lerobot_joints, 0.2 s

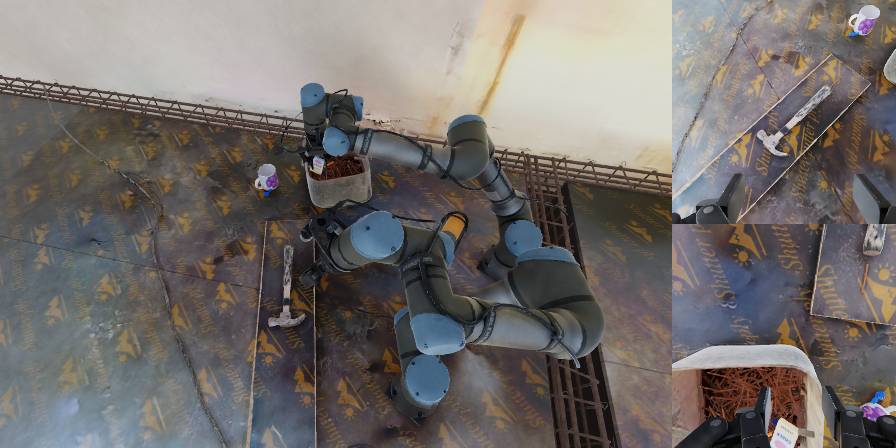R joints -58 -130 -40 -102 88 -111, 715 -32 303, -1 -1 -100, 61 79 -2, 46. L joints -45 -53 -100 -96 72 42, 352 346 496, 49 1 -87, -1 -100 -2, 88. Camera 52 618 1235, 38 -43 -82, -75 -66 0
{"right_j1.pos": -58.5, "right_j2.pos": -129.9, "right_j3.pos": -39.7, "right_j4.pos": -101.7, "right_j5.pos": 88.1, "right_j6.pos": -111.1, "right_grip.pos": 53, "left_j1.pos": -45.2, "left_j2.pos": -52.8, "left_j3.pos": -99.5, "left_j4.pos": -95.7, "left_j5.pos": 71.8, "left_j6.pos": 41.5, "left_grip.pos": 100}

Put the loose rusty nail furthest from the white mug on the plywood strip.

{"right_j1.pos": -58.6, "right_j2.pos": -130.0, "right_j3.pos": -40.0, "right_j4.pos": -101.5, "right_j5.pos": 88.1, "right_j6.pos": -111.3, "right_grip.pos": 53, "left_j1.pos": -45.2, "left_j2.pos": -52.8, "left_j3.pos": -99.5, "left_j4.pos": -95.7, "left_j5.pos": 71.8, "left_j6.pos": 41.5, "left_grip.pos": 100}
